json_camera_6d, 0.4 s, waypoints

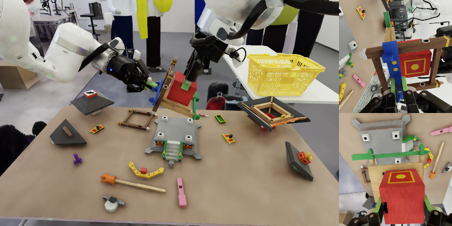R 50 -99 607, -38 73 57, -11 57 -81, 69. L -57 -90 642, 87 49 -7, 37 -73 -57, 13. Camera 577, 2 -82 -57
{"right": {"position": [0.050, -0.099, 0.607], "rotation": [0.920, 0.368, 0.139, -0.107, 0.574, -0.812], "gripper": 0.069}, "left": {"position": [-0.057, -0.090, 0.642], "rotation": [0.331, -0.470, 0.818, 0.371, -0.733, -0.571], "gripper": 0.013}}

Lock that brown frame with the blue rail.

{"right": {"position": [0.050, -0.099, 0.607], "rotation": [0.919, 0.368, 0.140, -0.107, 0.575, -0.811], "gripper": 0.029}, "left": {"position": [-0.059, -0.087, 0.644], "rotation": [0.330, -0.470, 0.818, 0.369, -0.733, -0.571], "gripper": 0.000}}
